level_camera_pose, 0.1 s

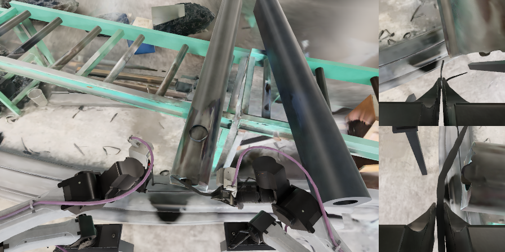R 94 648 172, -88 46 11, 11 -2 99, 10. L -115 674 248, 43 63 64, 89 -16 -43, 1. Camera 1563, 2 83 55, 100 -3 0
R524662293412546511511498599010 L471669312543563564589484457001

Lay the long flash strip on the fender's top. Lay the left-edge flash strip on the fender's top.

R526658303418550529533500594000 L476663311548572551587470460000
